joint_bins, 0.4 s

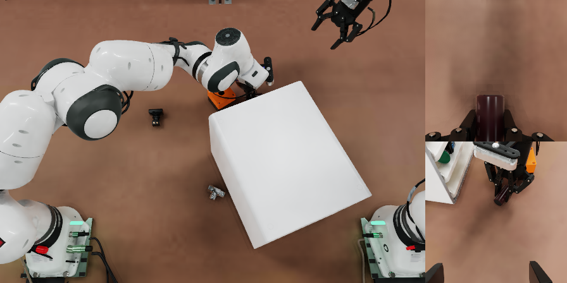R joints 4 26 4 -96 30 103 -127, 576 -322 207, -31 48 -82, 84 55 0, 89. L joints -41 57 -15 -77 2 147 40, 476 -115 19, 1 -31 -95, -100 -2 0, 31. Camera -112 18 1019, 38 2 -93, 0 -100 -2

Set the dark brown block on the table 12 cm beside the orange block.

128 128 128 128 128 128 128 255 129 127 127 127 128 130 128 165
